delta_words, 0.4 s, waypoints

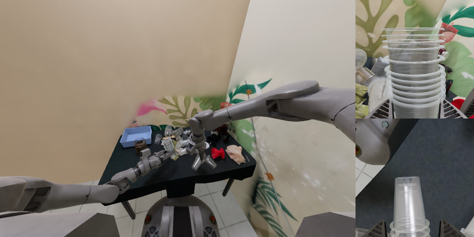R 144 597 482, 12 98 14, -75 0 67, 64. L -52 571 510, 71 10 69, 65 -47 -60, 56. Base. Camera 698, 0 50 86, 100 0 0

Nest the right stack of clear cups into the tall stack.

R right 12 down 67 away 4 ccw 2 open 1 L right 0 close 1 B500500500
